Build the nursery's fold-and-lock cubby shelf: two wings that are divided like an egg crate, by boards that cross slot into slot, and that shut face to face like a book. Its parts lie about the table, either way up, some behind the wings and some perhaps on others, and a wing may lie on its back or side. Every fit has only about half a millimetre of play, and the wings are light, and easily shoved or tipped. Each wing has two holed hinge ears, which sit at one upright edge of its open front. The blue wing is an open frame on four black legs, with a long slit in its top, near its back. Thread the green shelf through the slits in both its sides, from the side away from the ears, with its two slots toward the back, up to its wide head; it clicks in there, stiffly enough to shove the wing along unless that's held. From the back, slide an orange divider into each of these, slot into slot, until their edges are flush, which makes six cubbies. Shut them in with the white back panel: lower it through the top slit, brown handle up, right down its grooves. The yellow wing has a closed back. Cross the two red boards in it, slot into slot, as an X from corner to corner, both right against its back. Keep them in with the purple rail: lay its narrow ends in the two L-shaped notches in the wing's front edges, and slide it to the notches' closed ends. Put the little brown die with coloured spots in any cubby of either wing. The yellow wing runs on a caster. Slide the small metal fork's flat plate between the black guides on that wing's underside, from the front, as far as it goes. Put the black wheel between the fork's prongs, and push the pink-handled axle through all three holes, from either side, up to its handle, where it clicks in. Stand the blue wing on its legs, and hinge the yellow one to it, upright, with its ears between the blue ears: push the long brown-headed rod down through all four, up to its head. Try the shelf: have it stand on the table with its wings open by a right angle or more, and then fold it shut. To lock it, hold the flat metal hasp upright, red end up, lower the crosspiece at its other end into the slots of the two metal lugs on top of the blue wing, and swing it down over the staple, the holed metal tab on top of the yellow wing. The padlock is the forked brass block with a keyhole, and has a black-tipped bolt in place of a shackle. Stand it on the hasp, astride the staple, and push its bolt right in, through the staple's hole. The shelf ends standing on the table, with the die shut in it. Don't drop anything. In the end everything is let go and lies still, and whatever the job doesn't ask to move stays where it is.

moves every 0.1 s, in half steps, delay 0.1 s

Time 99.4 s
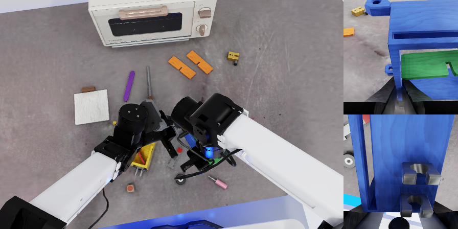C569 R528666282514599491584493553037 L508671311576549542549500413006

R492506513508506503490 L509498491
R492504517508506503490 L509500493
R492504517508504503490 L509498493
R492504517508504503490 L509498493
R492504517508504503490 L509498493
R492504517508504503490 L509498493
R492504517508504503490 L507498493
R492504515508506503490 L509498493
R492504513506506503490 L509498493
R492506513508508503490 L509498493
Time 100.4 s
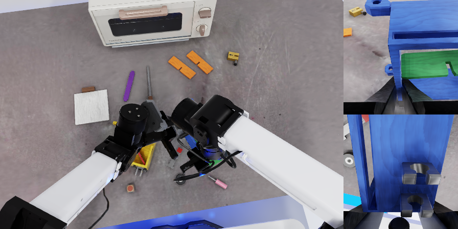C569 R528666281514599490585493552037 L509671310576549541548500412006

R492506511507510505490 L507498493
R492506513507508505490 L507500495
R492504517507508505490 L507500495
R489504521508508503490 L507498495
